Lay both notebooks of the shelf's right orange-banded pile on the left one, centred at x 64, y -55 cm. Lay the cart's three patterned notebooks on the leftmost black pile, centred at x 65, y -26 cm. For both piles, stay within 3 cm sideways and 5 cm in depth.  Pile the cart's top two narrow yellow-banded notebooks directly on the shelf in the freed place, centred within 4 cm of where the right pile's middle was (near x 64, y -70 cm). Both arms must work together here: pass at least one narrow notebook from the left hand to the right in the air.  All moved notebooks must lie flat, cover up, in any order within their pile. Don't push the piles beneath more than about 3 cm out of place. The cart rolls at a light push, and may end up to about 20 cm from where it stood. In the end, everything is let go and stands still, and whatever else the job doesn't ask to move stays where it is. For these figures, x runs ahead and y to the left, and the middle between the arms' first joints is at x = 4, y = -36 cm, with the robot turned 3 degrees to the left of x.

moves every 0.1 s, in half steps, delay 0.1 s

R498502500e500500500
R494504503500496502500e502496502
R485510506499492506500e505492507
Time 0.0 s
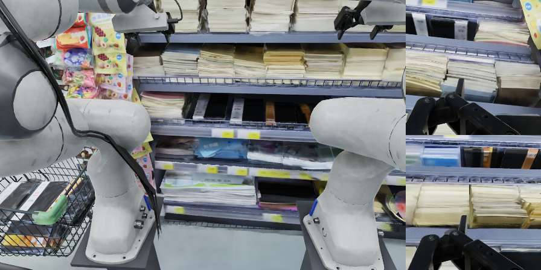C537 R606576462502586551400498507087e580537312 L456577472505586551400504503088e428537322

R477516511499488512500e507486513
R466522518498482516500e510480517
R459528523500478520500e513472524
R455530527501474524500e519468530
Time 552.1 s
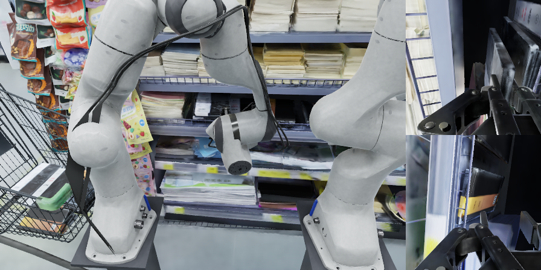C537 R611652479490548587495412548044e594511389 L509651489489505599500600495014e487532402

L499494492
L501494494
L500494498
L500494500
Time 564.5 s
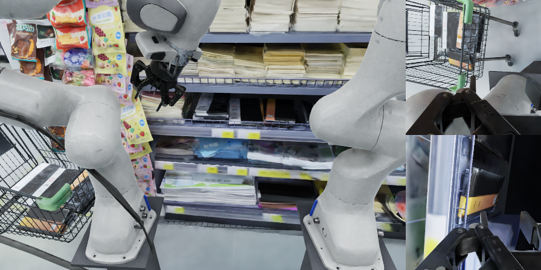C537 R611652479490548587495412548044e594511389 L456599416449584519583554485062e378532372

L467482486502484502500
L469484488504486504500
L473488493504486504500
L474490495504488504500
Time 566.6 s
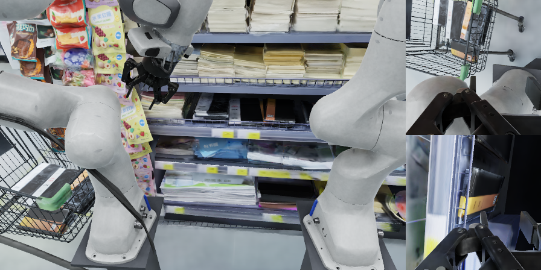C537 R611652479490548587495412548044e594511389 L451597414447584514584554493062e376535371

L494524503501450490500e520492448
L496530502500434486500e530490433
L498538502500420482500e539486422
L500544504500406480500e548484415
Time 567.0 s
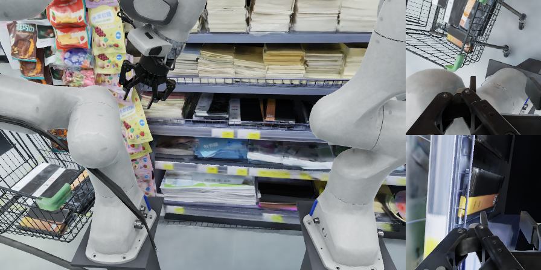C537 R611652479490548587495412548044e594511389 L449598415449586504585550515062e377535366

L501546506500396480500e559480412
L501550508500384482500e569478412
L502550514502374482500e579478411
L502548520502362484500e589476414
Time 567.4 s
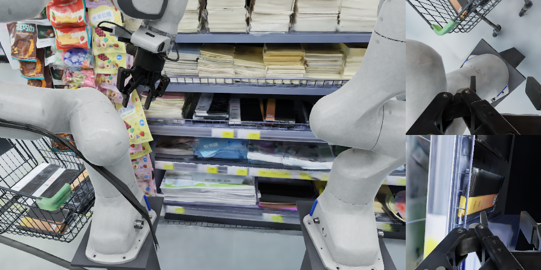C537 R611652479490548587495412548044e594511389 L447603416461590482571542557062e383534355

L499546528500354486500e598476417
L494542536498346486500e606476422
L489540543497340488500e613478429
L480536552493334489500e620478438
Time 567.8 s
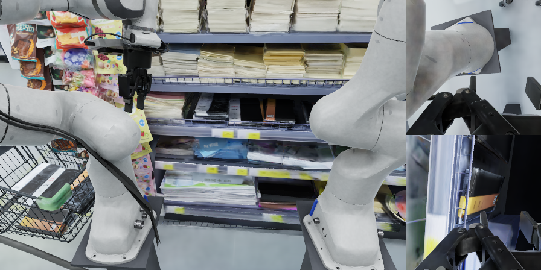C537 R611652479490548587495412548044e594511389 L445607420488592463517538591062e395532343

L471532557491330489500e623480446
L458528564487326488500e626480459
L446524566486324486500e629480469
L432520566482324484500e627482479
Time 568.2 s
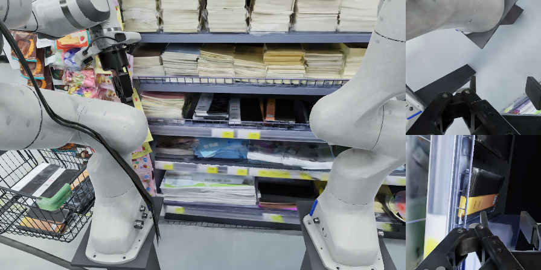C537 R611652479490548587495412548044e594511389 L438610428524590465445543572062e411530335

L416518563480326482500e626482491
L403516557476328479500e623482500
L390514547477334477500e617482512
L381512538477338473500e611484519
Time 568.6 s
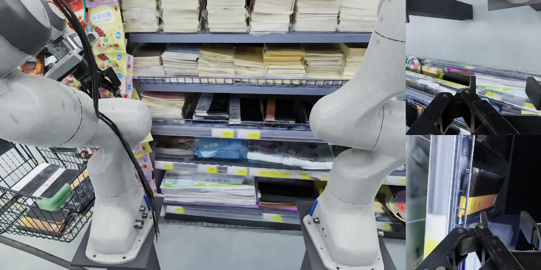C537 R611652479490548587495412548044e594511389 L425612436552585490415552501062e428528332

L374512525477346471500e604484526
L372512513480352467500e595486531
L373510501484362466500e587486534
L376510491486372466500e578488537
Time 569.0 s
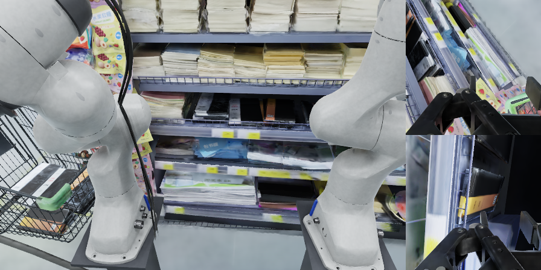C537 R611652479490548587495412548044e594511389 L406612437558578524447558438062e442527334

L383510482488384468500e570488539
L394510475491396471500e560490537
L406510475493410473500e550490534
L422510477497426477500e541492531
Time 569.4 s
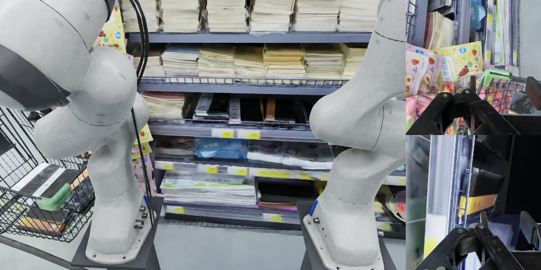C537 R611652479490548587495412548044e594511389 L391612434551572547493558419062e451526337

L438510481498442484500e531492526
L457510491499458490500e522494521
L472510499500472496500e514494516
L481510504502482498500
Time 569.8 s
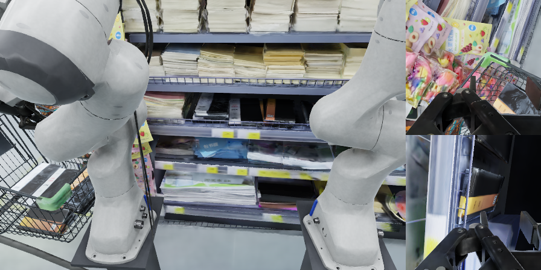C537 R611652479490548587495412548044e594511389 L382612429543569559524554419062e456525340

L485510506502488500500
L487508507504490502500
L487508507504490502500
L490508503502492502500
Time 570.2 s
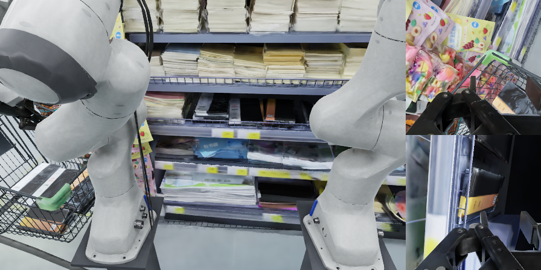C537 R611652479490548587495412548044e594511389 L381612430540568561529554421062e456525340

L494506501
L498504502
L500500502
L479522506494498501500
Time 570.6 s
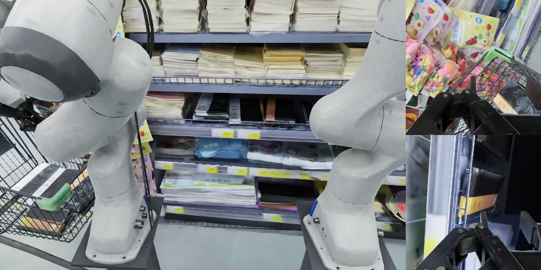C537 R611652479490548587495412548044e594511389 L380613430538568563532554422062e457525341

L459544509488492501500
L442564511482488500500
L452556512484492498500
L448560514482492498500
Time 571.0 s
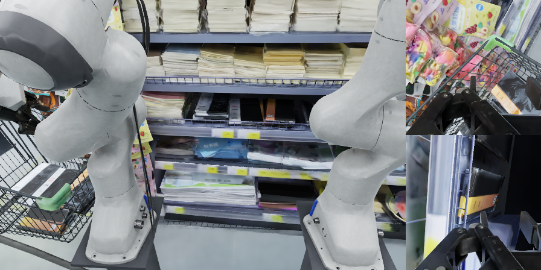C537 R611652479490548587495412548044e594511389 L375619431533571562536551422062e453522345

L440560515480490498500
L428562516480486498500
L440548513482490498500
L436552513482490496500
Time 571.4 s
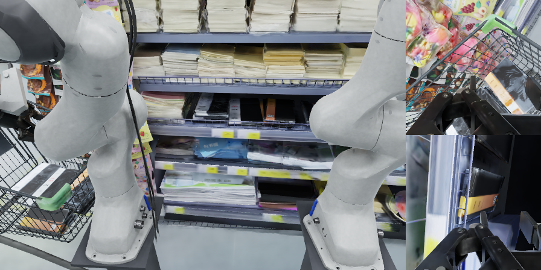C537 R611652479490548587495412548044e594511389 L369627432530575559541546421062e444517351

L430556514480488496500
L422564515478484495500
L434552512482488498500
L432556512480488498500
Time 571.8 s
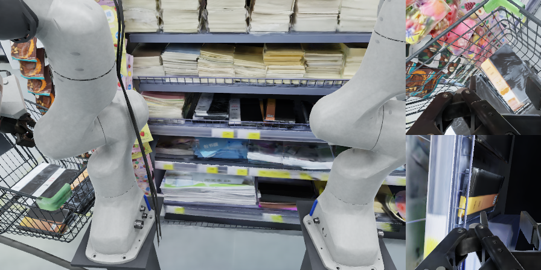C537 R611652479490548587495412548044e594511389 L361635434526580555547539421062e433513361

L428558514480488498500
L419564517478484497500
L432552512482490498500
L428556512480490500500
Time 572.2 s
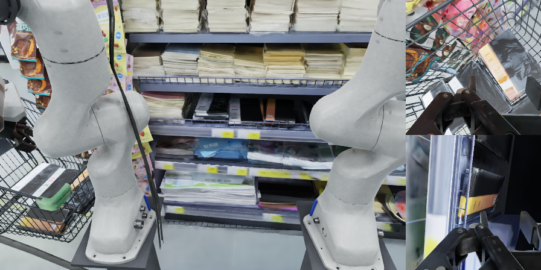C537 R611652479490548587495412548044e594511389 L353645436523584549556530422062e422511375

L424560513480488500500
L416564514478486501500
L430552514482490502500
L428556516480490502500
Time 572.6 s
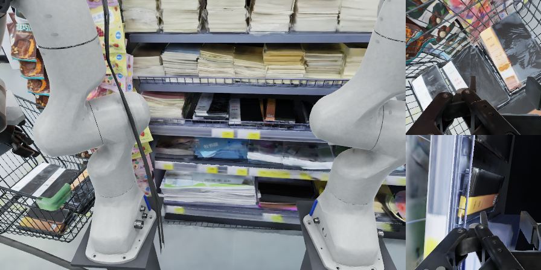C537 R611652479490548587495412548044e594511389 L345653437520588543562522425062e414512390

L423558519480488502500
L417564520478486501500
L429550520482488500500
L427554522480486500500
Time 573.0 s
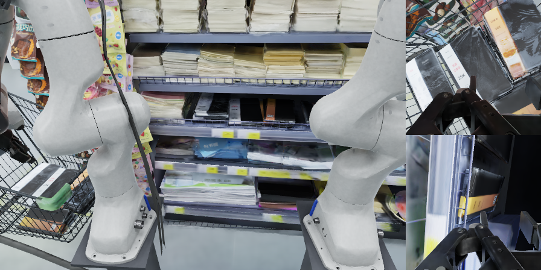C537 R611652479490548587495412548044e594511389 L337662438518592536566516427062e407517405

L421556523480484500500
L413560524478480499500
L425546521482484500500
L423550521482482500500
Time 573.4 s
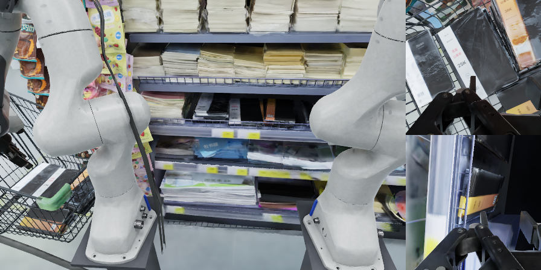C537 R611652479490548587495412548044e594511389 L329671440516594528571509430062e401525417

L419552523482480500500
L411556524480478500500
L421544521484482502500
L419548523484482502500
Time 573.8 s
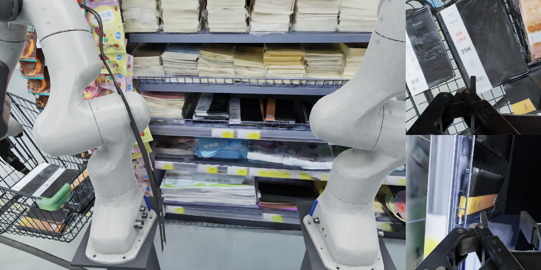C537 R611652479490548587495412548044e594511389 L322679441515596522576503435062e396532426

L417550524484482502500
L410554528482480502500
L423542525484484500500
L420546527484484500500
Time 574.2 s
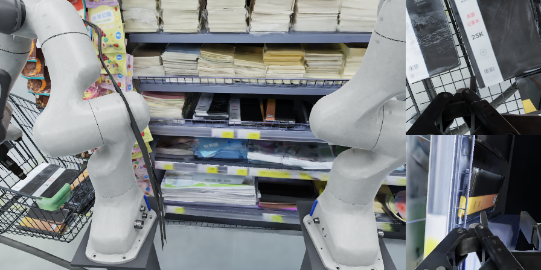C537 R611652479490548587495412548044e594511389 L313689442514598514582497442062e390544434

L420548527484484500500
L414552528482482498500
L427538524484486498500
L429542522486488498500
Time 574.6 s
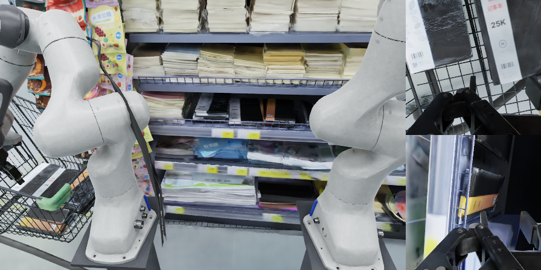C537 R611652479490548587495412548044e594511389 L305698444513599508586493449062e386555439

L431544522488490499500
L431548524490492499500
L431548524490494499500
L441532521492496499500
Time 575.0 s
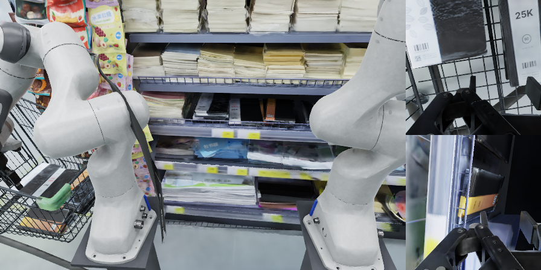C537 R611652479490548587495412548044e594511389 L299708445513599503588490454062e381567441

L447526522494496499500
L453518523
L455512523
L461500522
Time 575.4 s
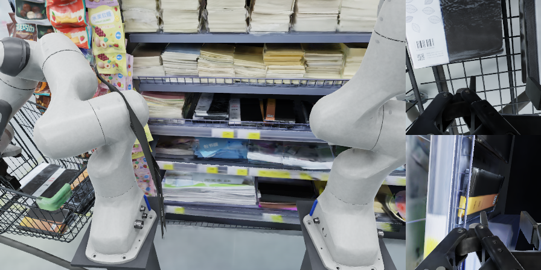C537 R611652479490548587495412548044e594511389 L295716446514599502589489455062e378576441

L463494520
L465490520
L465490520
L465490520
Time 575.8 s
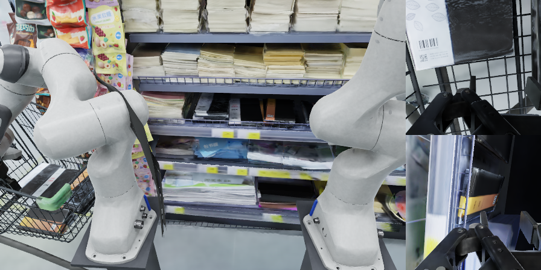C537 R611652479490548587495412548044e594511389 L293720446514599502589489456062e376580440

L465490520
L468490518
L470488519
L472482517
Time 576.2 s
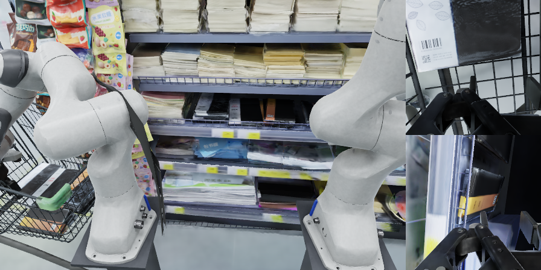C537 R611652479490548587495412548044e594511389 L292723447514599502589489456062e375583439

L474476517
L474472517
L476470517
L478472516
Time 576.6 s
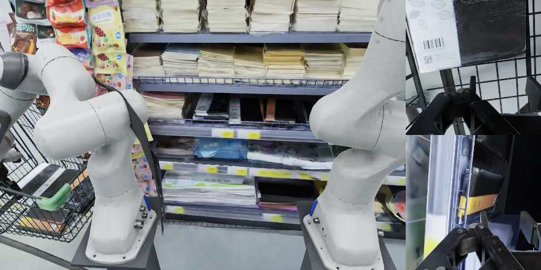C537 R611652479490548587495412548044e594511389 L291723448514599501589488456062e374584439

L485478508
L494486501
L500492498
L504496496
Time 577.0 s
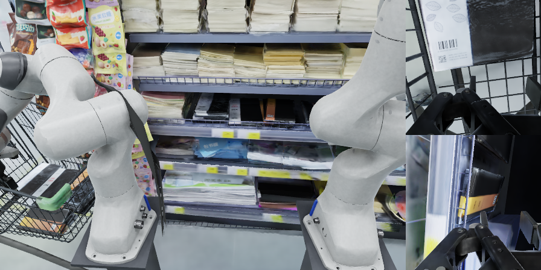C537 R611652479490548587495412548044e594511389 L288720449513599501589488456062e374584438

L506498499
L506498499
L504498498
L504498498
L504498498
L504498498
L504498498
L504498498
L504498498
hold
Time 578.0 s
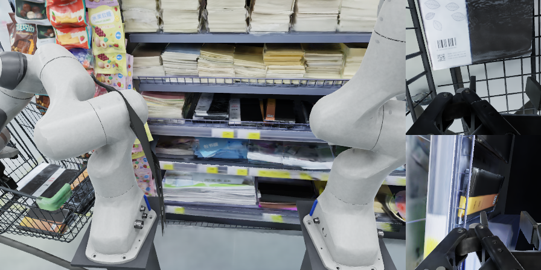C537 R611652479490548587495412548044e594511389 L288720449514599501589488456062e374584438

hold
hold
hold
hold
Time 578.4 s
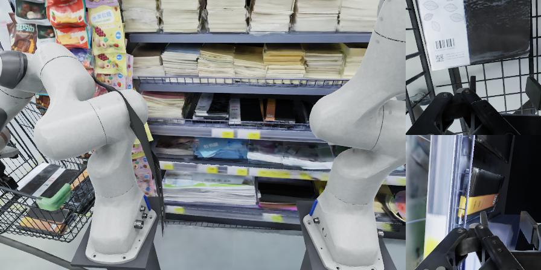C537 R611652479490548587495412548044e594511389 L289720449514599501589488456062e374584439

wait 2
L494518497
L493530495
L493534495
L489542495
L486546496
L480546500
L477546503
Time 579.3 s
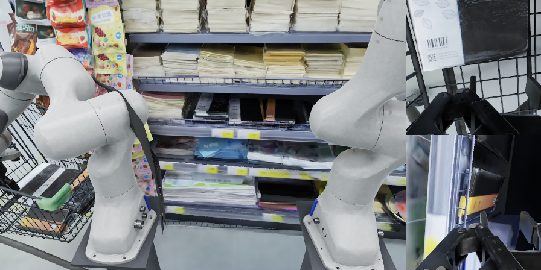C537 R611652479490548587495412548044e594511389 L290723447515599500589486457062e374585438

L475544505
L477542507
L477536507
L479536510
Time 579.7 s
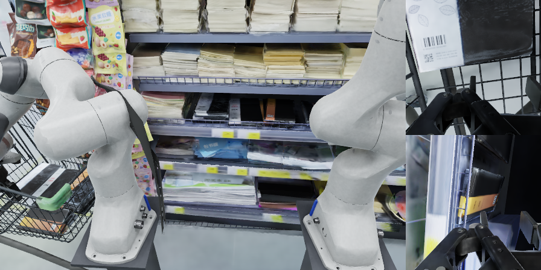C537 R611652479490548587495412548044e594511389 L290726447515599499589486456062e373587438

L479534510
L481532510
L481528510
L481526510
